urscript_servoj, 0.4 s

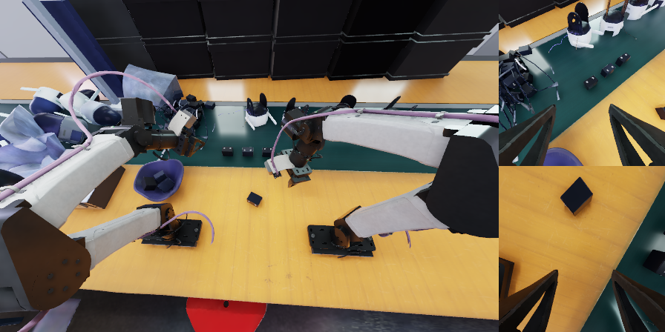R joints 33 85 55 -58 -14 -79, 186 -110 104, -9 23 -97, 93 37 0, 72. L joints 6 58 39 -28 29 31, 286 226 180, 63 -43 -65, -59 -81 -3, 72. Camera -93 -5 594, 54 5 -84, 5 -100 -3
servoj([0.5769, 1.4760, 0.9607, -1.0067, -0.2481, -1.3722]) # right
rq_move(49) # right
servoj([0.0990, 1.0188, 0.6739, -0.4964, 0.5138, 0.5457]) # left
rq_move(49) # left

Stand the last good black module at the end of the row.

servoj([0.7435, 1.5328, 1.0145, -1.0275, -0.1016, -1.3194]) # right
rq_move(48) # right
servoj([0.4224, 1.2269, 0.8812, -0.9427, 0.7903, 1.1742]) # left
rq_move(47) # left
